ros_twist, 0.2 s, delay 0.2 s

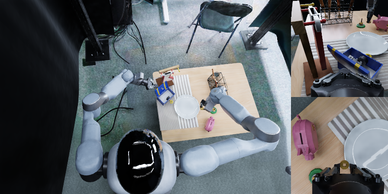R 363 -465 86, 0 0 -100, 57 82 0, 23. L 537 -143 89, -7 -82 -57, -100 9 0, 0. Camera 33 -9 1393, 31 -2 -95, -2 -100 1

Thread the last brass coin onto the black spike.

right_twist: {linear: {x: 0.001, y: -0.151, z: 0.018}, angular: {x: -0.01, y: 0.00, z: -0.01}}
right_gripper: {position: 0.010}
left_twist: {linear: {x: 0.000, y: 0.000, z: 0.000}, angular: {x: 0.00, y: 0.00, z: 0.00}}
left_gripper: {position: 0.000}
